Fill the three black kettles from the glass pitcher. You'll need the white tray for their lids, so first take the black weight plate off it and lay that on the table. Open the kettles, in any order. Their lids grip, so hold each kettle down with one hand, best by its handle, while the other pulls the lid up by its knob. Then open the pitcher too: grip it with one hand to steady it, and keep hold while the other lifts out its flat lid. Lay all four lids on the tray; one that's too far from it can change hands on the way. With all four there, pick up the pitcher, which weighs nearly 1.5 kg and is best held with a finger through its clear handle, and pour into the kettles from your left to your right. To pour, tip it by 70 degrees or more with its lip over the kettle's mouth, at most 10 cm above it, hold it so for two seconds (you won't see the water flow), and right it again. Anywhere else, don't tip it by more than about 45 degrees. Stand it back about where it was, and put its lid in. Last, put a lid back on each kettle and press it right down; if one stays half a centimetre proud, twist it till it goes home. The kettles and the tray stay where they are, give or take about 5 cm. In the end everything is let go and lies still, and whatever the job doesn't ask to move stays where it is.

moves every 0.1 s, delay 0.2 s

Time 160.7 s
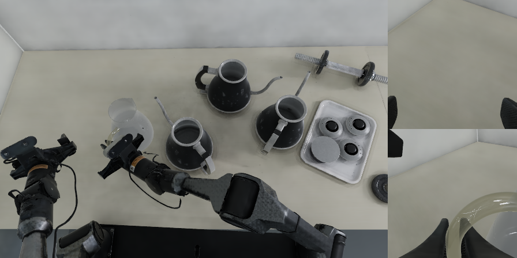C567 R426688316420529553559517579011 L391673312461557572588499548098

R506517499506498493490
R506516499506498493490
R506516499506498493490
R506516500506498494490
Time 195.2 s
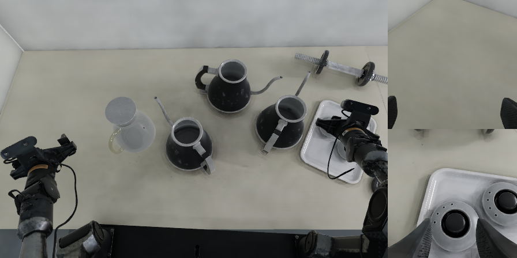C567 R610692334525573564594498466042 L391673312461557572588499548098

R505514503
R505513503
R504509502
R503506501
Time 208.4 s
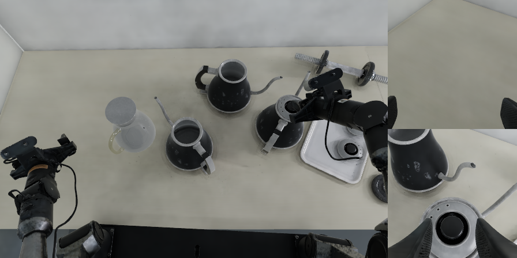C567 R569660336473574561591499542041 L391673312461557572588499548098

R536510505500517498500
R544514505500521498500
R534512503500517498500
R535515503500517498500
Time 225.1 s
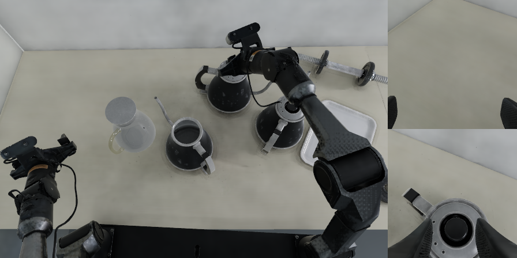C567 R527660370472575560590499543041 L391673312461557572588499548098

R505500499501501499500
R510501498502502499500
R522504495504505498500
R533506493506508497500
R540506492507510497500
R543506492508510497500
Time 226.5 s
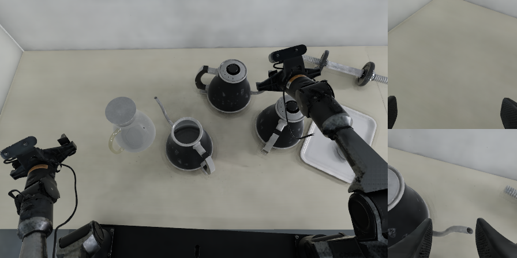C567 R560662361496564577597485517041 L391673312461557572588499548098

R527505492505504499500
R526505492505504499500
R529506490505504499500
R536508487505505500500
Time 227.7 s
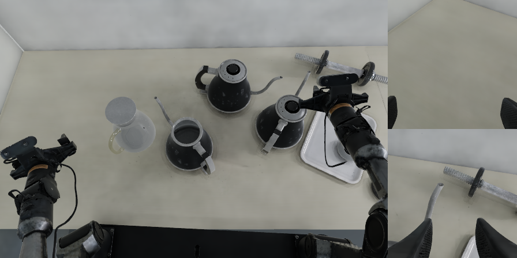C567 R591667349511555583598481500041 L391673312461557572588499548098

R516518483499499503500
R514519482499498504500
R515522479499498504500
R520526475498498505500
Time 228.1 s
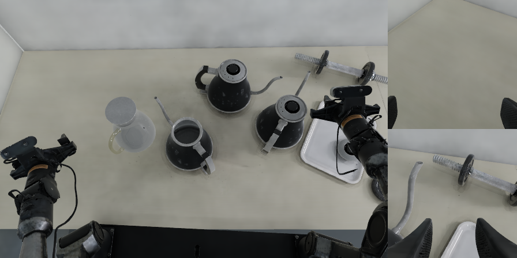C567 R600672342510555583599484499041 L391673312461557572588499548098

R512522482498498504500
R512524481497497504500
R514528478496497505500
R518532473496497506500
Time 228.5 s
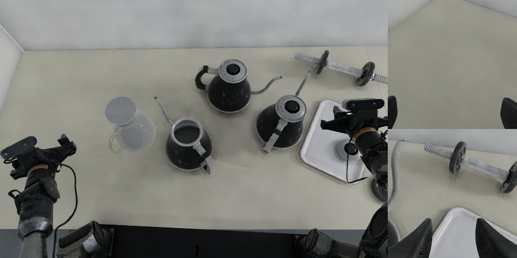C567 R607677336509556583599486499041 L391673312461557572588499548098

R510526480496497505500
R509525479497497506500
R512526477497497506500
R515530472496497506500
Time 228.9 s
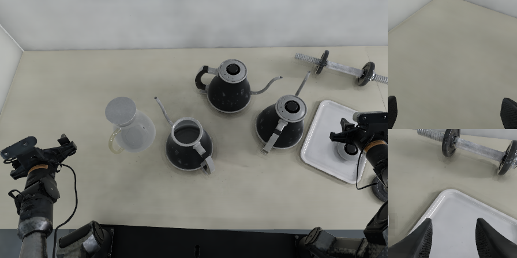C567 R613682329506558581599489500041 L391673312461557572588499548098

R508524479497497505500
R505522481497497505500
R504520483498497505500
R504520483498497505500
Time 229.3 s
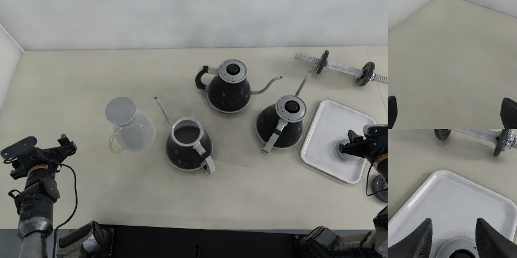C567 R620688322504560580600493500041 L391673312461557572588499548098

R503518485498497505500
R501515488499498504500
R500513490499498504500
R498509495500498503500
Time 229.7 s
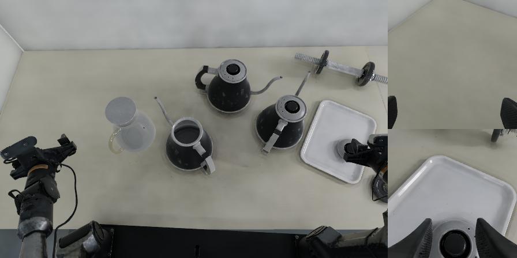C567 R623693316502562578600496501041 L391673312461557572588499548098

R497508496500498503500
R498508496500498503500
R499508495500498503500
R499508495500498503500
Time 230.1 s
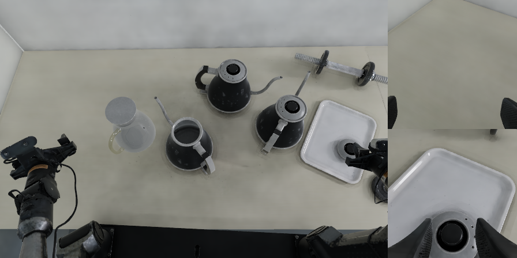C567 R624695315501563578600497501041 L391673312461557572588499548098

R499508496500498503500
R498506498501498503500
R496505499501498503500
R495504501501498502500
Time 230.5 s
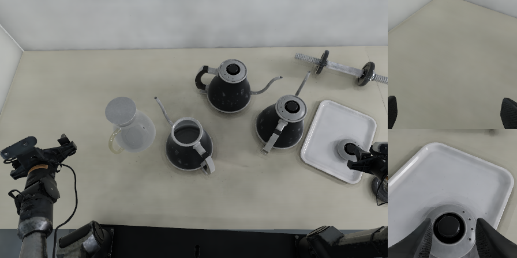C567 R625696313500564577600498501041 L391673312461557572588499548098

R495503501
R495503501
R495503501
R496503501
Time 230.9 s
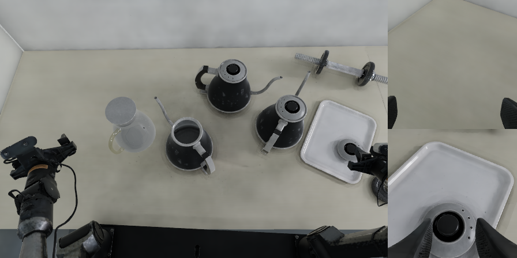C567 R625696313500563577600498502041 L391673312461557572588499548098

R497502501
R498501500
hold
hold
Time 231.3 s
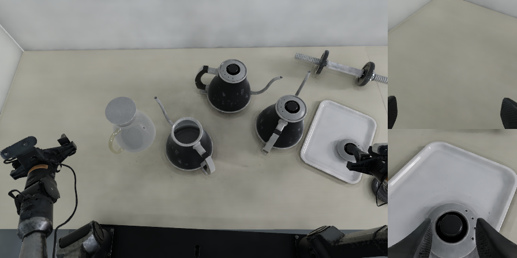C567 R624697313498563578600499503041 L391673312461557572588499548098

R499504501
R499507503
R498515507
R498522510
R499522510
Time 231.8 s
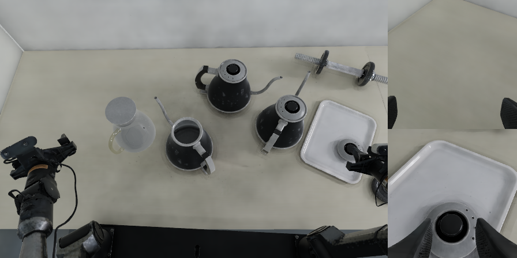C567 R624699314497563578600500504041 L391673312461557572588499548098

R499520509
R500516507
R500513506
R501511505
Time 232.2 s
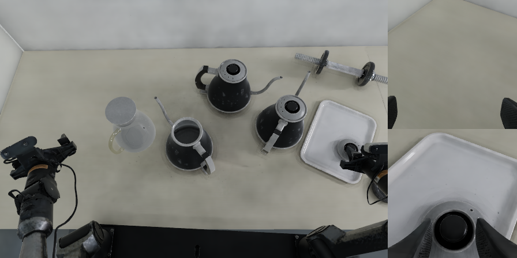C567 R624707317497563578600500504041 L391673312461557572588499548098

R501509506
R501505505
R501503503
R501503500
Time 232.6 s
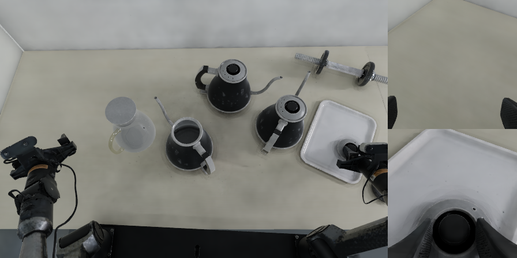C567 R624709318498562578600500503041 L391673312461557572588499548098

R501503500
R500503500
R500503500
R500503499
R500503499
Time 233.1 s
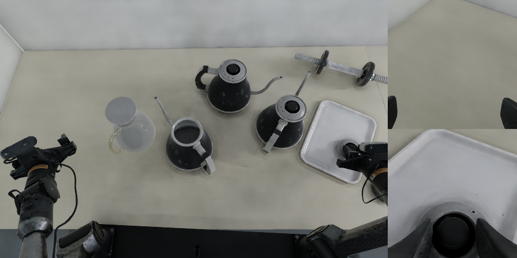C567 R624709319498562578600499503041 L391673312461557572588499548098

R500503499499500501473
R500502499499500501473
R499502498499500501484
R500502498499500500486
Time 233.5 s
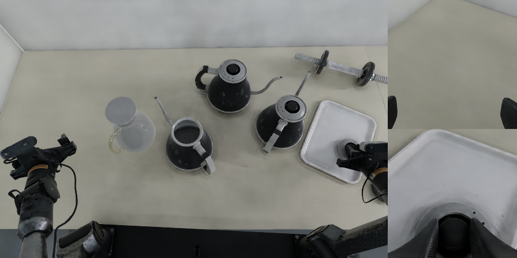C567 R624709319498562579600500503029 L391673312461557572588499548098

R500502498499500500486
R500502499499500500486
R500497499
R500492499
R498478499
R496464500501501499490
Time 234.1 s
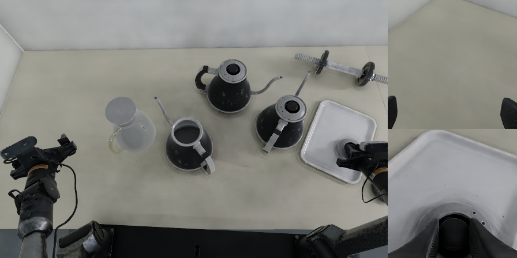C567 R624709319497562578600501503029 L391673312461557572588499548098

R485447505506502498490
R473438508509502499490
R463435509510501499490
R459435509511501500490
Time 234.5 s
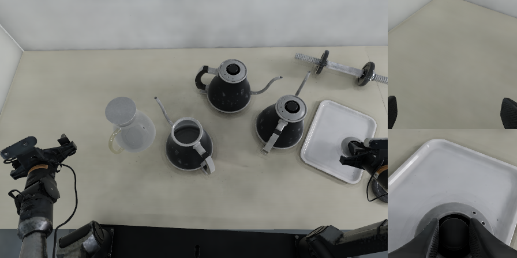C567 R621697319500562578600499501029 L391673312461557572588499548098

R456436508511501500490
R454438507511501500490
R451440505510500500490
R450442503510500500490
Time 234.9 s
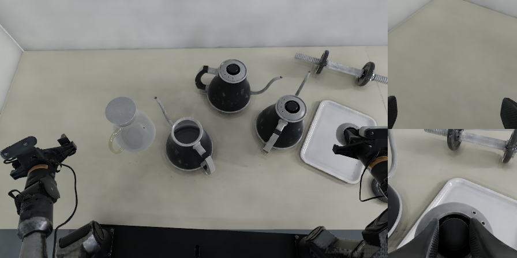C567 R608678322502555584600497499029 L391673312461557572588499548098

R446447502510499500490
R443452501510499501490
R447465500507498501490
R452475499505498502490
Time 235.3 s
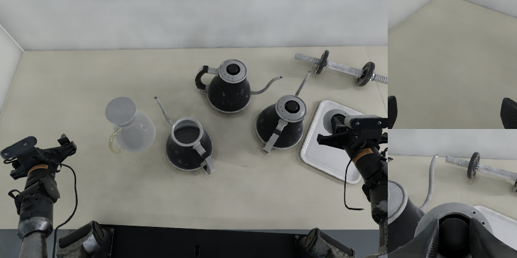C567 R590662324501547588600496501029 L391673312461557572588499548098

R456480500504497501490
R471482500505498501490
R471483500504498501490
R466483499503497502490
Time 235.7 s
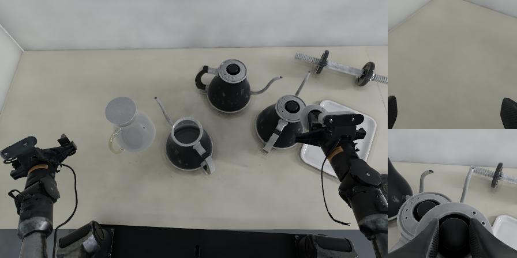C567 R575659324497547588600497505029 L391673312461557572588499548098

R458483499503496502490
R470484499503497503490
R470486498502498503490
R466488497500497502490
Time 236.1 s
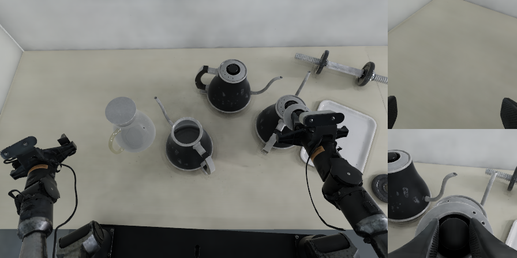C567 R562657324493547588600497509029 L391673312461557572588499548098

R458489496499496502490
R469490497499497503490
R469490496499498502490
R465490495499497502490
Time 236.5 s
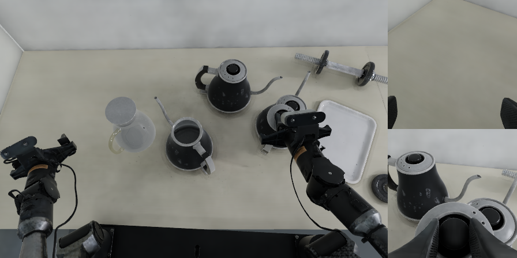C567 R552657323490549586599498513029 L391673312461557572588499548098

R457490493498497503490
R469491495499498503490
R469492494499498503490
R466492493498498503490
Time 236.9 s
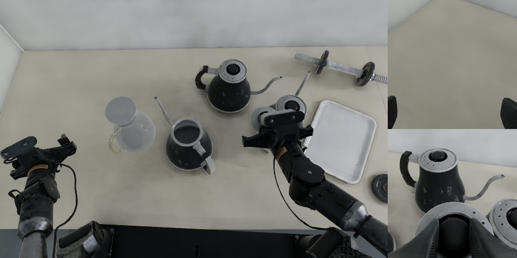C567 R539656321487552584599498516029 L391673312461557572588499548098

R458492491498497503490
R468492493499498503490
R469493492498498503490
R466493490498499503490
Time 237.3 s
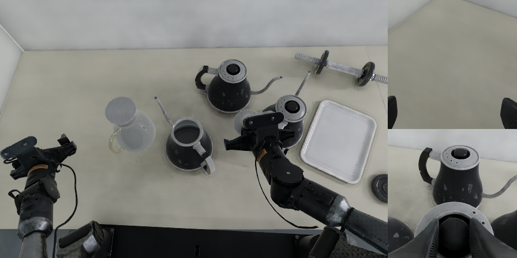C567 R529656319485555582598498519029 L391673312461557572588499548098

R459494488497498503490
R469494491498498503490
R470495490498499503490
R466497488498500502490
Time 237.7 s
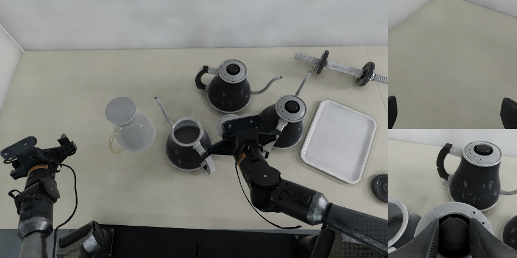C567 R518657316483558580598499521029 L391673312461557572588499548098

R460498486498499502490
R470497489
R474497490498500502490
R477497490
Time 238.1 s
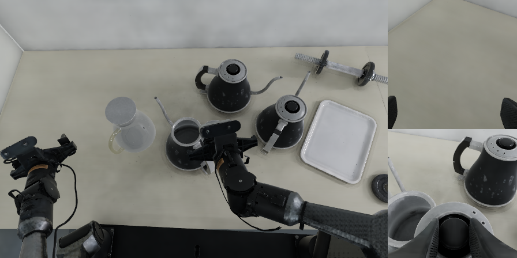C567 R506659312483560578598499522029 L391673312461557572588499548098

R477498490
R479498490499500502490
R482497492
R486495494
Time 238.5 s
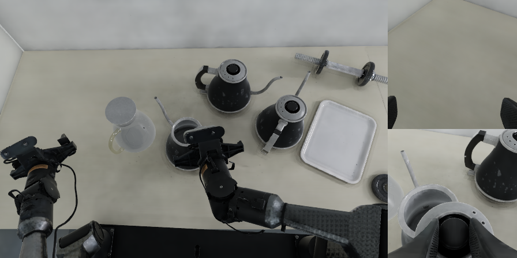C567 R499661309485562577598498521029 L391673312461557572588499548098

R488495495499500503490
R490495496
R490495496
R490495496500500502490
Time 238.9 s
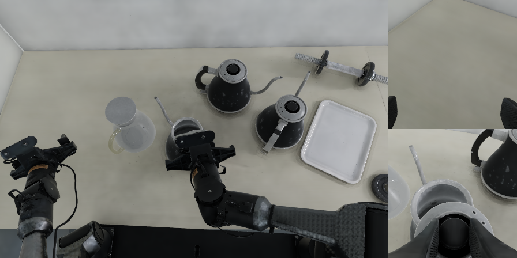C567 R496662308485563576598498521029 L391673312461557572588499548098

R490494496
R493493497
R495493498
R497492499
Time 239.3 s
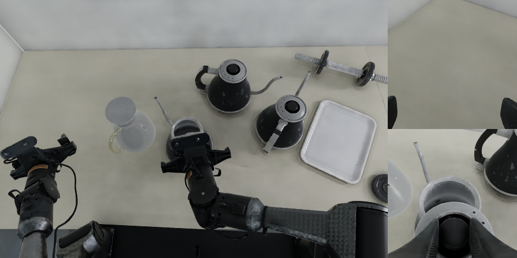C567 R494663307486563576598497521029 L391673312461557572588499548098

R497492500500500503490
R497491500500500503490
R497492500500500503490
R498493500
R499495500
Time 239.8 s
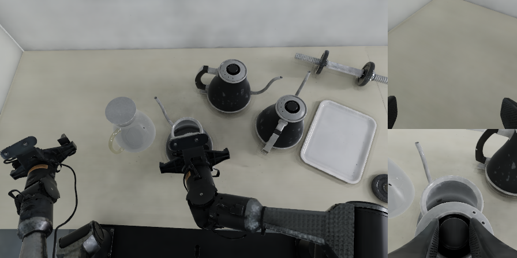C567 R493662307485563576598498520029 L391673312461557572588499548098

R500496500
R500496500
R500497500
R500498500
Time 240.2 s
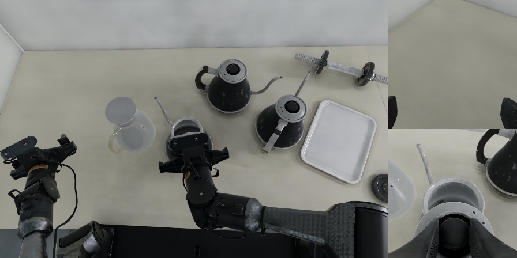C567 R493662307485563576598499520029 L391673312461557572588499548098

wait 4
R499499505
R497499511
R493499524
R490501535501499501490
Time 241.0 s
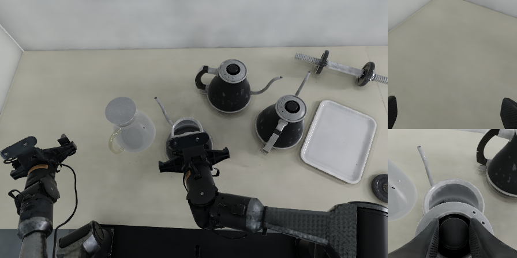C567 R493660309485562577598500519029 L391673312461557572588499548098

R489512534
R489521529
R491524518500497499490
R493523509
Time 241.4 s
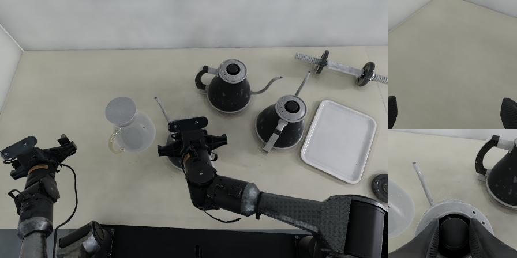C567 R492662318485562577598501519029 L391673312461557572588499548098

R495522503
R498524501
R499524501
R500522501
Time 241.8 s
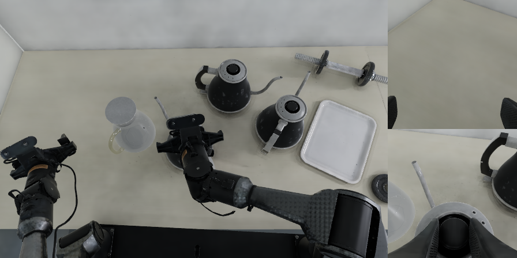C567 R490667320483561577598502520029 L391673312461557572588499548098

R500517501
R500515500
R500515499499499497490
R500513499499499497490
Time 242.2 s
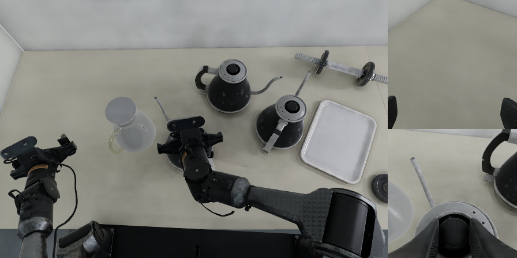C567 R490669321483561577598502520029 L391673312461557572588499548098

R500509499
R500504500
R500504500500500499514
R500503499500500499506
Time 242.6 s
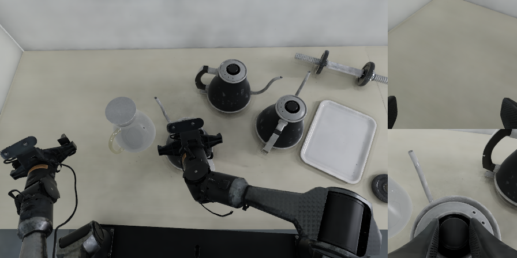C567 R490671321483561577598501521030 L391673312461557572588499548098

R501503499
R501502499
R501502500
R501502500
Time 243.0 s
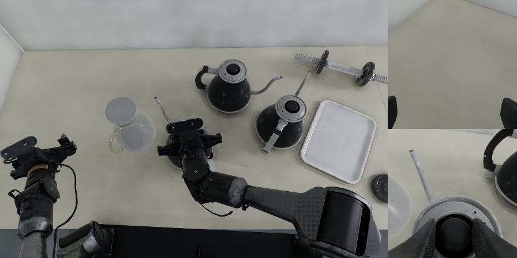C567 R490671321483561577598501521035 L391673312461557572588499548098

R501502500
R501496499
R502491499
R503478496
R504466494
R504454490500501502540
R503446487501500502540
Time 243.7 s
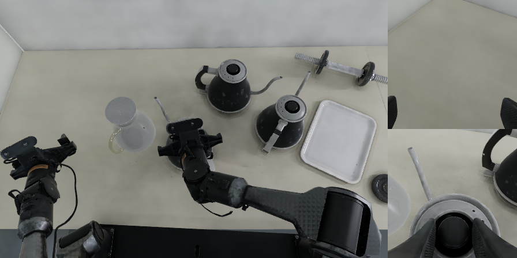C567 R491668319485563576598499521041 L391673312461557572588499548098

R504451487501500502540
R504459487501500502532
R503471492501500502519
R502480496502500502507
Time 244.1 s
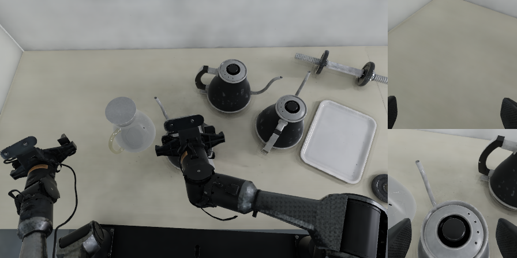C567 R491657315485563576598499521095 L391673312461557572588499548098

R501484499
R501485500
R501485500
R501485500
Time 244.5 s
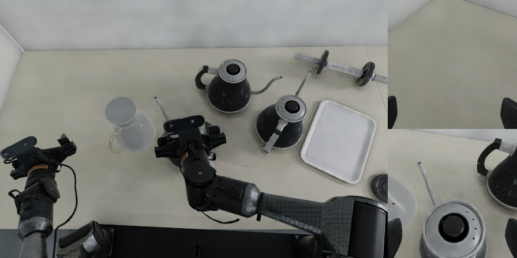C567 R491657314485563576598499521098 L391673312461557572588499548098

R501487501
R500491501
R500495501
hold
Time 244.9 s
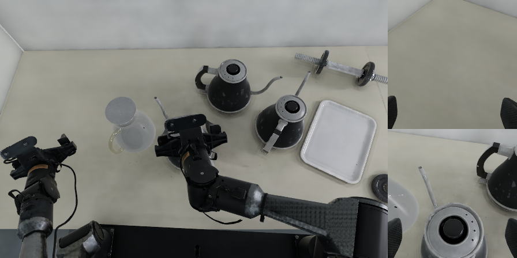C567 R492653314483562577598501520098 L391673312461557572588499548098

hold
hold
hold
hold
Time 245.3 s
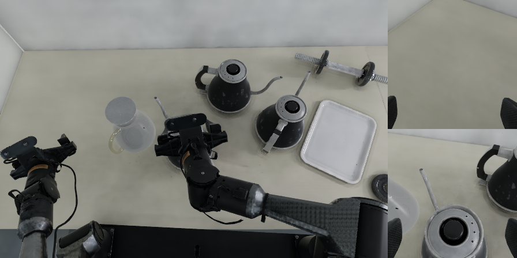C567 R492653314483562577598501521098 L391673312461557572588499548098

hold
hold
hold
hold
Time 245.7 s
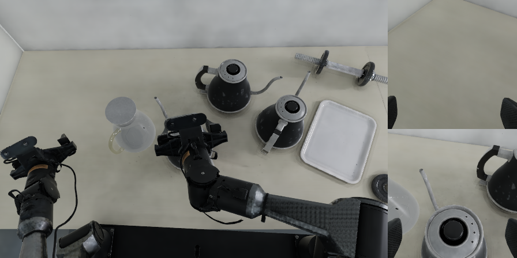C567 R492653314483562577598501521098 L391673312461557572588499548098

hold
hold
hold
hold
